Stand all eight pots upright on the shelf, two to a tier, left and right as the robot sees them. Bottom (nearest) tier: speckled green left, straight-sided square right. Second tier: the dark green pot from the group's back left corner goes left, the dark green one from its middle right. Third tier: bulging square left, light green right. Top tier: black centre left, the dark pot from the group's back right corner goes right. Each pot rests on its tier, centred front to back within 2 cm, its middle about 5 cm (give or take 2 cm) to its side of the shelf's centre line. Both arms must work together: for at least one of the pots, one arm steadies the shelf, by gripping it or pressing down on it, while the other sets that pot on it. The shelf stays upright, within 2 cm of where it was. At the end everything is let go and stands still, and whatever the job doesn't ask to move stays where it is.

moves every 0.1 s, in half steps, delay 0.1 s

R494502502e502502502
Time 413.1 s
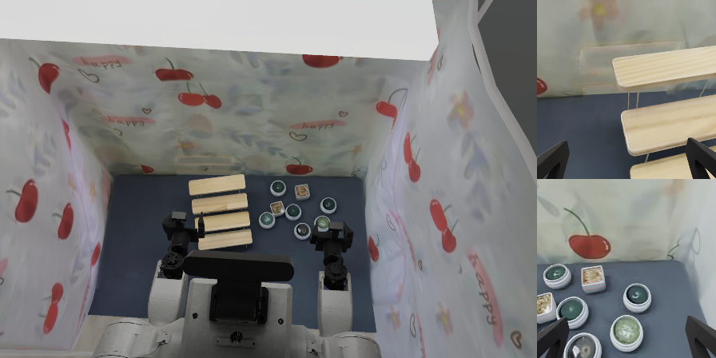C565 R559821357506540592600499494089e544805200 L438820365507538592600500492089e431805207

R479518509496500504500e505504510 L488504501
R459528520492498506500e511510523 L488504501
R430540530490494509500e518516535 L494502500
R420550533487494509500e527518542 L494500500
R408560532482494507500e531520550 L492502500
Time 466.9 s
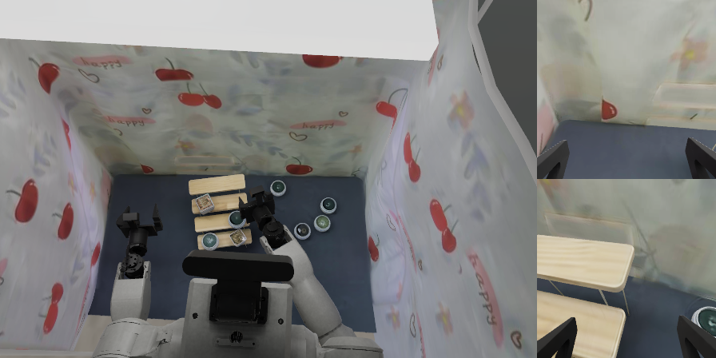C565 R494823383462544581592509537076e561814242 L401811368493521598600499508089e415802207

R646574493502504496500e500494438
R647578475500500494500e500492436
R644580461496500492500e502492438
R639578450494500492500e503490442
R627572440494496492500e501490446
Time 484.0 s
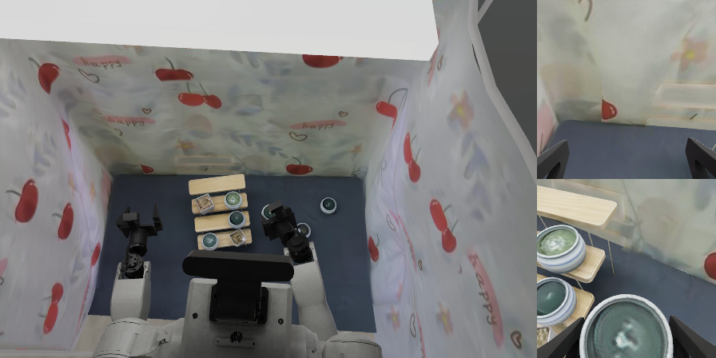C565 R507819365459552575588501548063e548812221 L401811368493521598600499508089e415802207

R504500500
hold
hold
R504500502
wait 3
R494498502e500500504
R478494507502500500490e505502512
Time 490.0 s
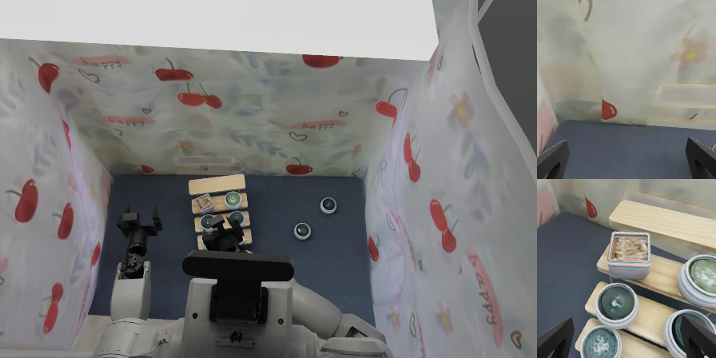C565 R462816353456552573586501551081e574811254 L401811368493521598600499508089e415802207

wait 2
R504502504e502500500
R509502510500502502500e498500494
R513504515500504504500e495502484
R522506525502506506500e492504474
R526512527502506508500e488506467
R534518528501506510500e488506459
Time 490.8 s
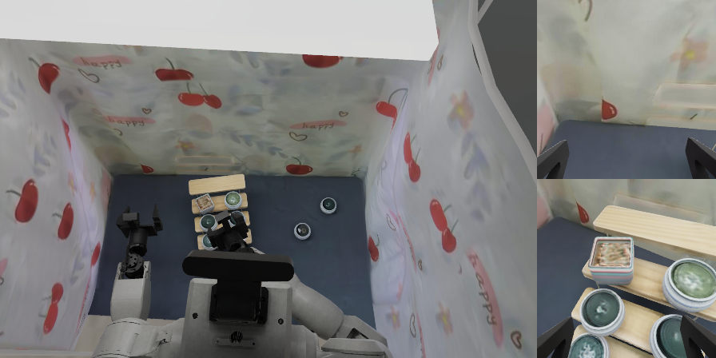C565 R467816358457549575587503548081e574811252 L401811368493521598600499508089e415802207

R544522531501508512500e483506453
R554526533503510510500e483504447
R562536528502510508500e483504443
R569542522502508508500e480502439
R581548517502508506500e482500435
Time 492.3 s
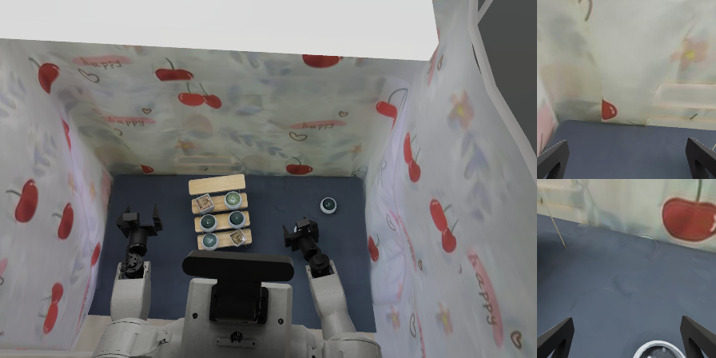C565 R532847364466543584593502537081e566808212 L401811368493521598600499508089e415802207

R550542457494500494500e492488464
R534532466e492492474
R517520477e493494482
R503512488e494498492
R498506494
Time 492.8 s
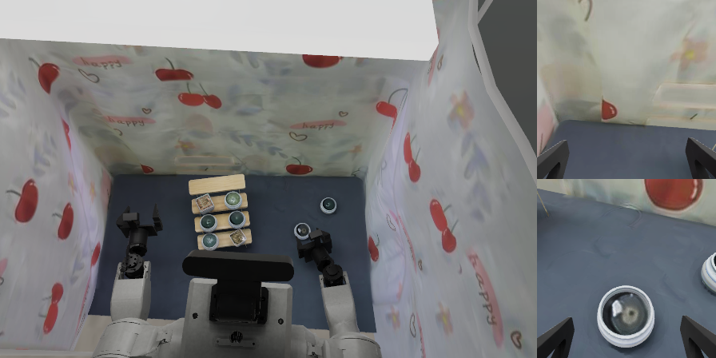C565 R542855357467546583593500537081e565806206 L401811368493521598600499508089e415802207

R498502496
R498502496
R498502498
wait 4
R495518512
R491536525
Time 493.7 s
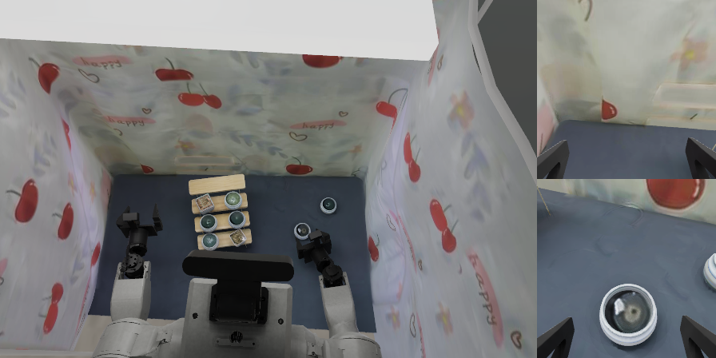C565 R542856356467546582593500537081e564806206 L401811368493521598600499508089e415802207

R490544535
R486536541
R486530535
R492526529
R495516520
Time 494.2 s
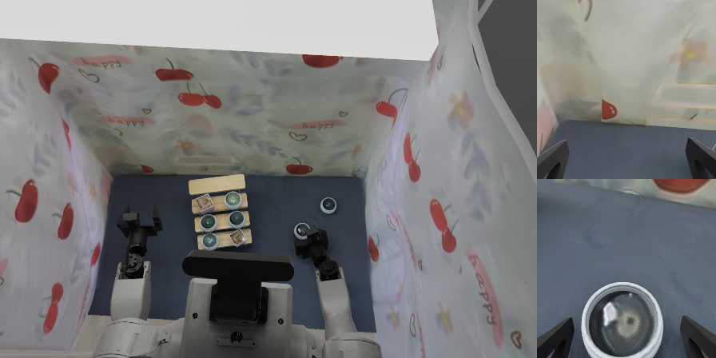C565 R541865362467547582593500537081e562809213 L401811368493521598600499508089e415802207

R495510516
R497502510502500498460
R496500506500500498460
R498498504500500500460
R498496504502500500460
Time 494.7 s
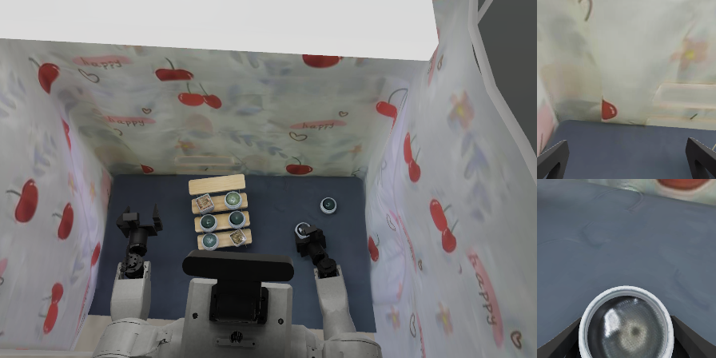C565 R540868365468547582593500537063e561810216 L401811368493521598600499508089e415802207

R498496504502500500460
R498498504500500500460
R498488504
R500478504
R496458504
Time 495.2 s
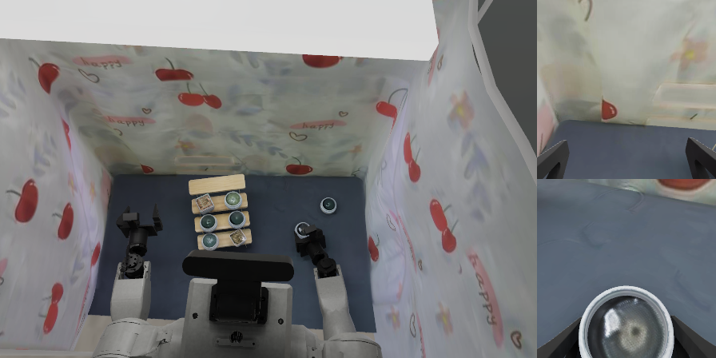C565 R540868365468547582593500537063e561810216 L401811368493521598600499508089e415802207

R488434507
R475410516
R465402520
R456398527
R446398531
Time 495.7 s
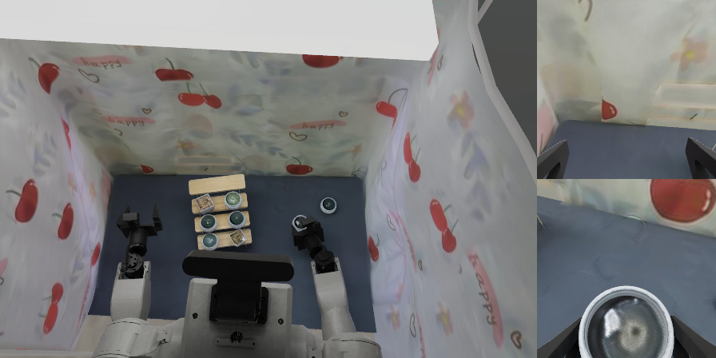C565 R535851367468549581593500536063e560810216 L401811368493521598600499508089e415802207

R442398538
R444398539
R442402540
R440402542
R436404542
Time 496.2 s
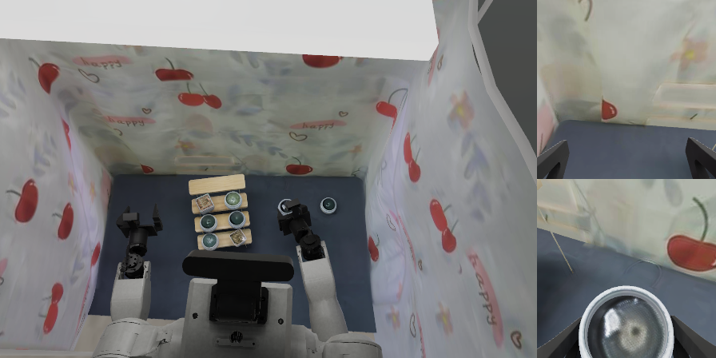C565 R521829375468549581593500537063e554813224 L401811368493521598600499508089e415802207

R439404544
R464436528
R489470513
hold
R506504498
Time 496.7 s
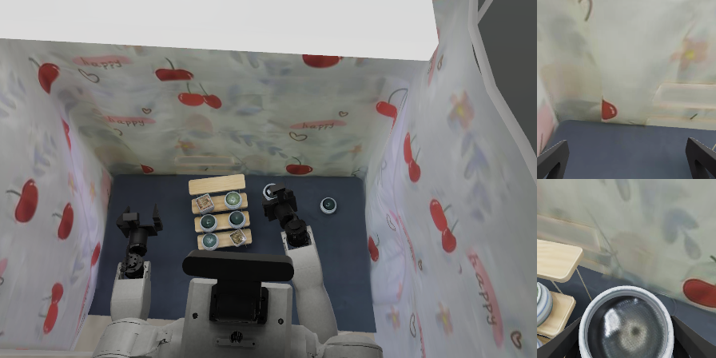C565 R509814382466547582593501538063e547815234 L401811368493521598600499508089e415802207

R506502500
hold
hold
hold
hold
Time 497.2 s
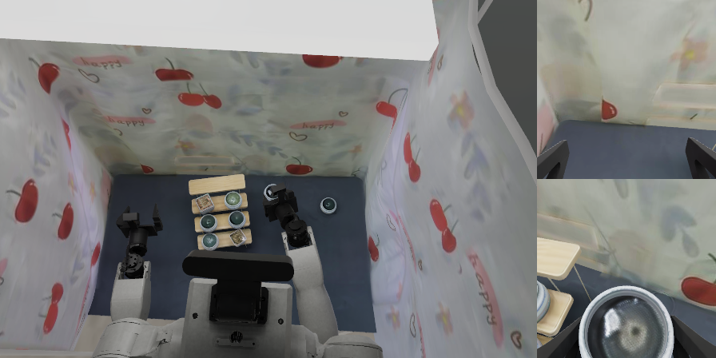C565 R510814382467547582593500537063e547815234 L401811368493521598600499508089e415802207

R494500502e500500504
R477496509502500502490e499502512
R451492517502498504490e495502524
R421486523502496508490e490504541
R406480530502496508490e489504551
R398478532502496508490e488502561
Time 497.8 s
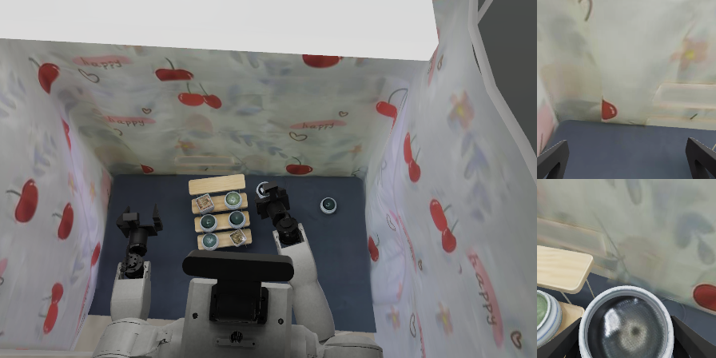C565 R501814384467546582593501537063e547815238 L401811368493521598600499508089e415802207

R388476531502496506490e486502567
R381476525502494504490e484500569
R381478519502494504490e482498569
R389482517e484496569
R396486510500496498490e486494567
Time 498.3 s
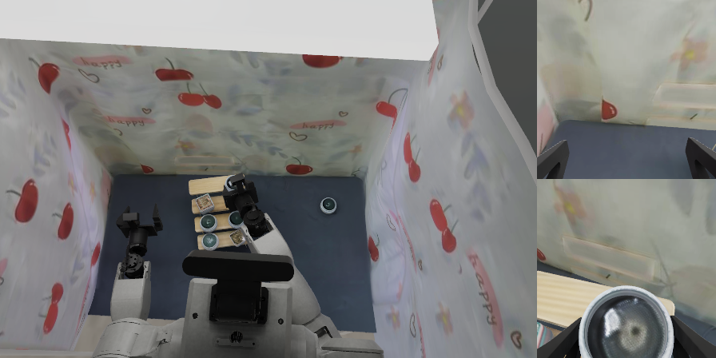C565 R473811389463544582592504539063e544815253 L401811368493521598600499508089e415802207

R406490506500496496490e486492563
R422490503500498496490e487492555
R436494500500498496490e491492545
R452494501e492494535
R470492502502498498490e495496522
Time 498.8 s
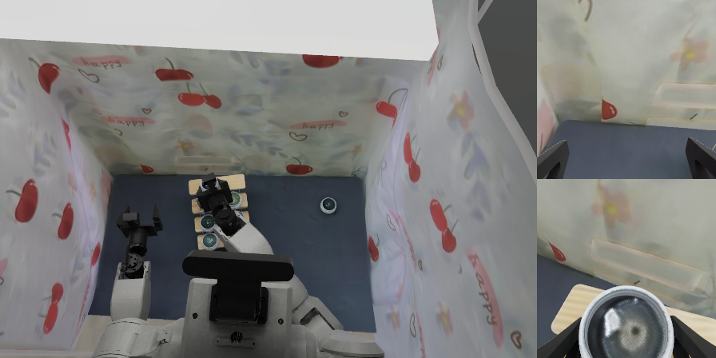C565 R454813389464547580591501541063e542813265 L401811368493521598600499508089e415802207

R484492503e497498512
R494494502
R494496500
R494496500
R496496500
R494494500
R496496500
R496496500
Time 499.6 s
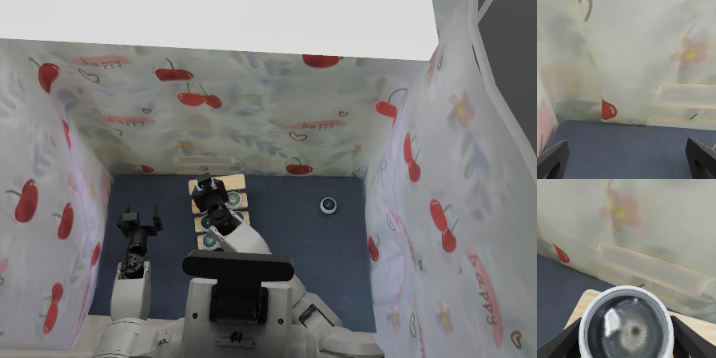C565 R451812389463547580591500542063e542813268 L401811368493521598600499508089e415802207

hold
hold
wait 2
R490512507
R481524515
R483526515
